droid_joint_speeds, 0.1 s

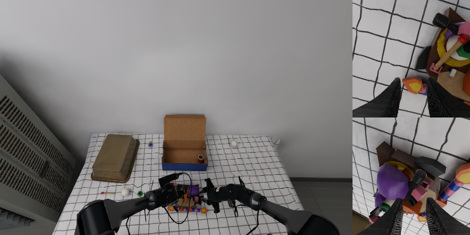R joints 36 81 -34 36 25 74, 208 -82 90, 20 47 -86, -90 -25 -35, 24. L joints -56 90 -51 14 49 -86, 191 86 86, 20 4 -98, 35 -94 3, 27. Camera -67 48 936, 69 1 -73, 1 -100 0

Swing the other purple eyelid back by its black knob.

[-0.21, -0.01, 0.13, 0.39, -0.01, 0.07, 0.75, -0.38, 0.21, -0.14, 0.52, -0.08, -0.18, 0.73]
